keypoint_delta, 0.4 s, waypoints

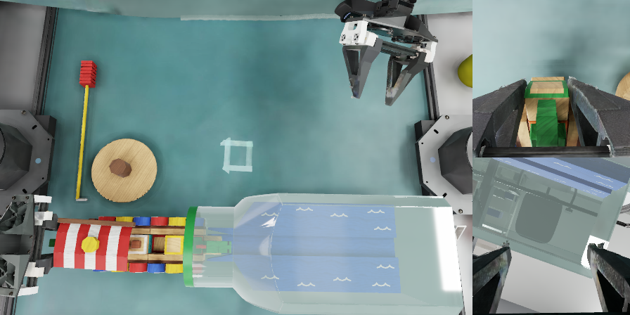R 229 487 212, -19 44 -88, 93 36 -2, 60. L -301 602 -29, 34 94 -2, 3 2 100, 31. Camera 667, 1 98 21, 100 -1 0

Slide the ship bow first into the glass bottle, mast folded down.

R500500500496498500504502500 L516485498494503492494503503
